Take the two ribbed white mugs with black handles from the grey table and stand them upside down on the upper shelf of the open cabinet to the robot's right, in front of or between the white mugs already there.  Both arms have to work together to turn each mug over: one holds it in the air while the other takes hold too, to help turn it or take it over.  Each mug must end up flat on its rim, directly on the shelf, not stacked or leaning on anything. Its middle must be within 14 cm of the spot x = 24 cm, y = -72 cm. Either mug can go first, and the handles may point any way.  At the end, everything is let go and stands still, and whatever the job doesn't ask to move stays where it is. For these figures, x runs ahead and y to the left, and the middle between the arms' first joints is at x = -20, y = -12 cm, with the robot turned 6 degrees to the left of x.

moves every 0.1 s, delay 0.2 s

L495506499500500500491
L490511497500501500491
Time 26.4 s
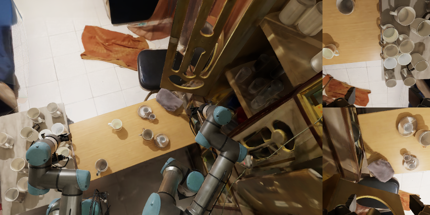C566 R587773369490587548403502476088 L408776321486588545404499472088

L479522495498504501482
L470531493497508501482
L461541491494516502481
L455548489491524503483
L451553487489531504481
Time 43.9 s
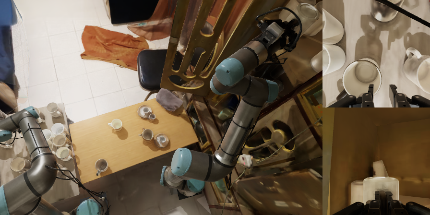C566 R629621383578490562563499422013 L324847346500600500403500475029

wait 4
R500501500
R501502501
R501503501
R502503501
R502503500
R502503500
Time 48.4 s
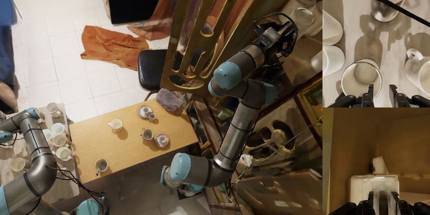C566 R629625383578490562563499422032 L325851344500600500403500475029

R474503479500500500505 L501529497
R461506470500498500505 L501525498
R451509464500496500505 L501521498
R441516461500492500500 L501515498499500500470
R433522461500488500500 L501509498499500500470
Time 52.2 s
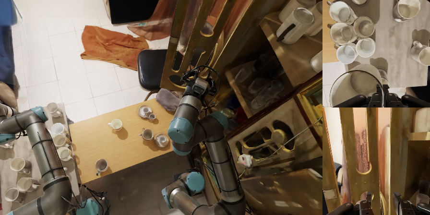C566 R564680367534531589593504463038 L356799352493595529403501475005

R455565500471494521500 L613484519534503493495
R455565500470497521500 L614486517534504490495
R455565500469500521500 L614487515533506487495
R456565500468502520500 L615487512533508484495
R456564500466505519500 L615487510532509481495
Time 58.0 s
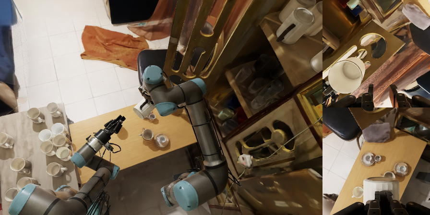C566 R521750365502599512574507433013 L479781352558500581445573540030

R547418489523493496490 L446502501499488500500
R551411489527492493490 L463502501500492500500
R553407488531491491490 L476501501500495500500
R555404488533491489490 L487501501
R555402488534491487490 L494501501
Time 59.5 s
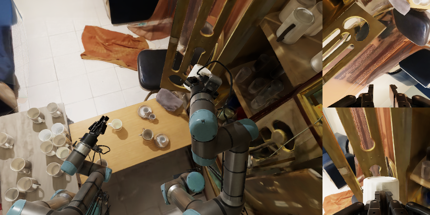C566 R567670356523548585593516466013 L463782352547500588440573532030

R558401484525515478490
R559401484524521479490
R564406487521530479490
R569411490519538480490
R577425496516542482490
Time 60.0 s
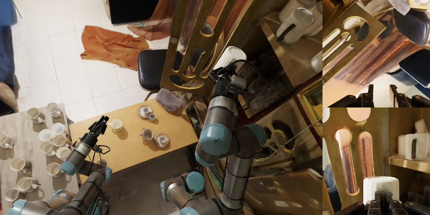C566 R587637352546514588588504453013 L463782352547500588440573532030

R583439502513545484490
R584461509509540488490
R583477514507534491490
R577491517504525494490
R570499519503518496490
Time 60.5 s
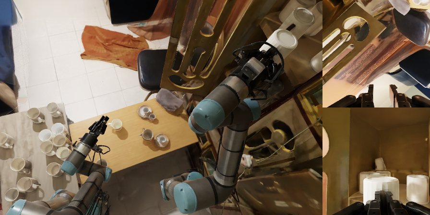C566 R608620353577495564564500423013 L463782352547500588440573532030

R559505518502511497490
R550510517501507498490
R539511512501503499490
R530511509
R520508506
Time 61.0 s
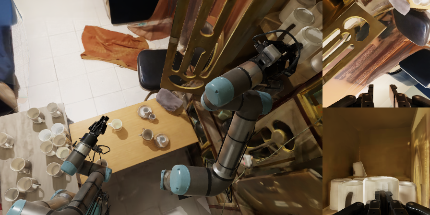C566 R627621359585490551552499414013 L463782352547500588440573532030

R512506504
R506503502
R503501501
hold
hold
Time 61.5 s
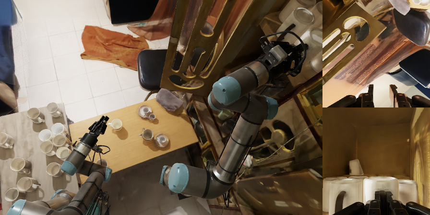C566 R632623360585490551551500414013 L463782352547500588440573532030

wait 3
R500501500
R500502500
R500503500
R501503501
R501504501
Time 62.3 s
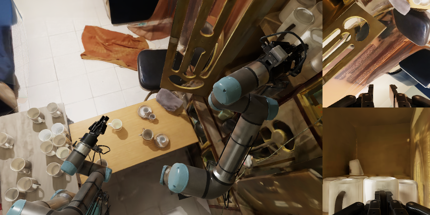C566 R632623360585490551552500414013 L463782352547500588440573532030

R501503501
R501504501
R501504501
R501504500
R501504500
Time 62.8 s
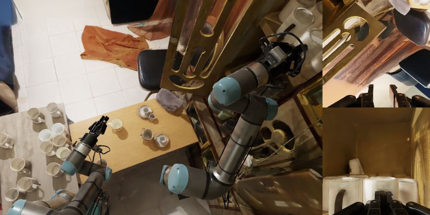C566 R633624361585490551552500414013 L463782352547500588440573532030

R500504500
R500503500
R500503500
R500503500
R500504500
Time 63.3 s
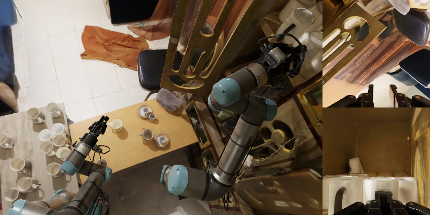C566 R633626361585490551552500414013 L463782352547500588440573532030

R500504500
R500504500
R500500500
R500500500
R500499501
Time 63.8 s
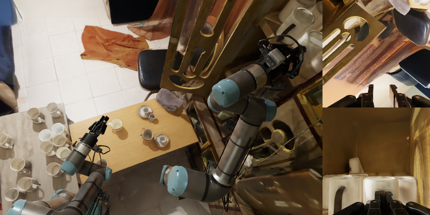C566 R633626360585490551552500414013 L463782352547500588440573532030

hold
hold
hold
R499500500500500500519
R499500500500500500519
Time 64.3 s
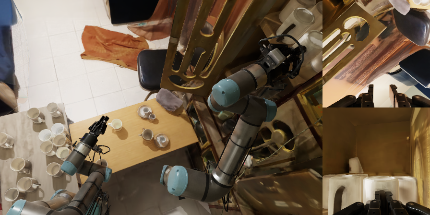C566 R633626360585490551552500414013 L463782352547500588440573532030

R499500500500500500519
R500500500500500500519
R496500498500500500515
R492501495
R482502489500500500506
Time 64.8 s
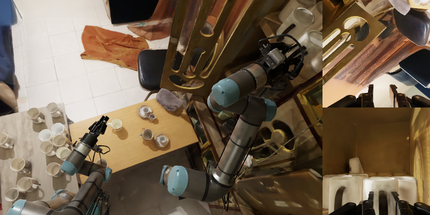C566 R632626360585490551552500414032 L463782352547500588440573532030

R473503484500500500506
R460506478500496500506
R449508474500492500505
R443510477500486500500
R439512481500482500500
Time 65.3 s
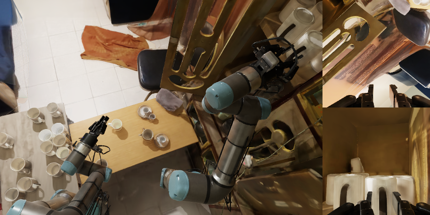C566 R625627356584490553553500415038 L463782352547500588440573532030

R444512488500483500500
R450512494500485500500
R465509497500490500500
R478506499500494500500
R488504500500497500500
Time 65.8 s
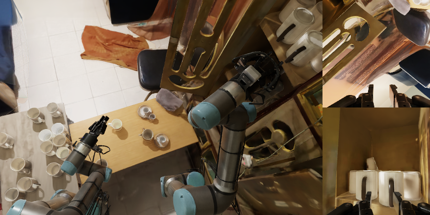C566 R608630352575490566566500425040 L463782352547500588440573532030

R495502500
R498501500
hold
hold
hold
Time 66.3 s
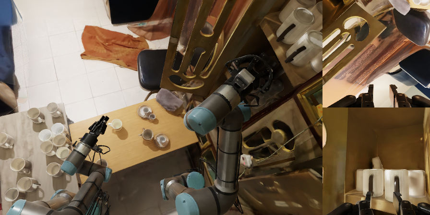C566 R605631352573490568568500427040 L463782352547500588440573532030

hold
hold
hold
hold
hold
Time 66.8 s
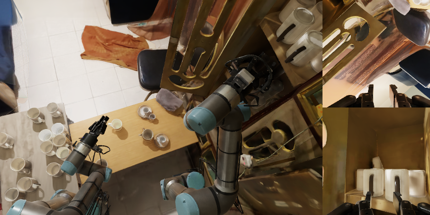C566 R605631352573490568568500427040 L463782352547500588440573532030

hold
hold
hold
hold
hold
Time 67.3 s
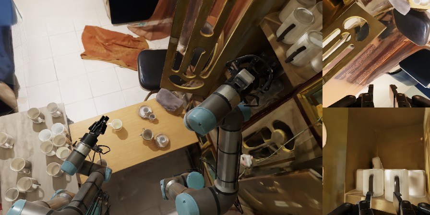C566 R605631352573490568568500427040 L463782352547500588440573532030

hold
hold
hold
hold
hold
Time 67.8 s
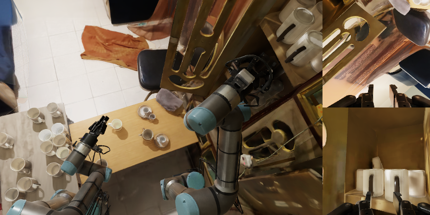C566 R605631352573490568568500427040 L463782352547500588440573532030

done
